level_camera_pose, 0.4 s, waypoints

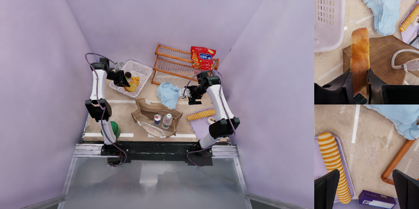R 281 755 439, -35 93 10, -20 -18 96, 78. L -177 739 528, 70 67 24, 71 -68 -19, 13. Camera 967, 4 89 45, 100 -5 0
R570689360465593510480482596078 L456685382570567524571432481013

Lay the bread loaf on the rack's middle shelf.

R586691353488598514469483594078 L451697393563573524577444468000
